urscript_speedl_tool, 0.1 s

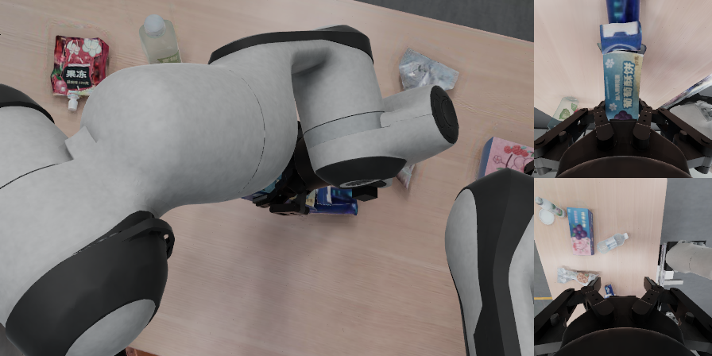R 283 749 174, -2 100 -1, -27 -2 -96, 85. L -5 948 309, -63 77 1, -3 -1 -100, 54. Camera 1066, 0 95 31, 100 0 0

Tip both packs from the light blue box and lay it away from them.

speedl(in_tool([0.000, 0.000, 0.000, 0.00, 0.00, 0.00]), a=5) # right
rq_move(0) # right
speedl(in_tool([-0.009, 0.002, 0.068, -0.01, -0.03, 0.02]), a=5) # left
rq_move(94) # left
